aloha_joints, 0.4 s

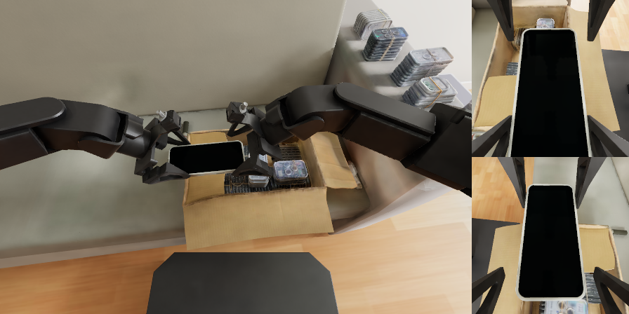R joints -49 30 69 -99 -56 35 46, 456 25 257, -7 72 -69, 99 11 2, 99. L joints 53 -57 -80 106 55 -32 -29, 446 135 244, 7 -69 -72, -99 -10 0, 79. Torso joints 177. Base. Camera 216 24 644, 51 0 -86, 0 -100 0
[0.923, -0.990, -1.396, 1.856, 0.963, -0.555, -0.502, 0.79, -0.854, 0.525, 1.211, -1.720, -0.976, 0.612, 0.808, 0.99, 0.177, 0.000, 0.000, 0.000]

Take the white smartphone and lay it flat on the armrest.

[0.923, -0.990, -1.396, 1.856, 0.963, -0.555, -0.502, 0.38, -0.844, 0.496, 1.219, -1.699, -0.953, 0.603, 0.800, 1.00, 0.177, 0.000, 0.000, 0.000]
